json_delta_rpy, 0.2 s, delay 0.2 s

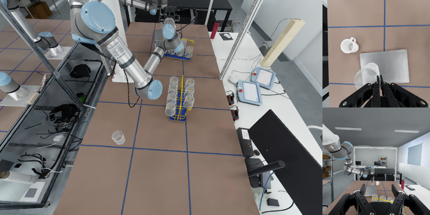R 418 62 552, 2 100 -4, 100 -2 1, 88. L 352 829 166, 0 6 -100, -2 -100 -6, 6. Camera 403 -1122 1004, -2 57 -82, 100 5 1

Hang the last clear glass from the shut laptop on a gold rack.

{"left": {"position": {"x": -0.5, "y": 0.2, "z": 11.8}, "grip": 0.00}}
